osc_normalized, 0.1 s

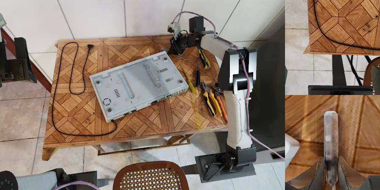R 604 -208 19, 49 58 -65, 77 -64 1, 14. L 274 354 316, 47 0 -89, 2 -100 1, 87. Camera 2 66 694, 45 -11 -89, -13 -99 5

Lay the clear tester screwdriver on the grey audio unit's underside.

[0.035, 0.001, 0.118, 0.003, -0.058, 0.002, 1.00, 0.000, 0.000, 0.000, 0.000, 0.000, 0.000, -1.00]
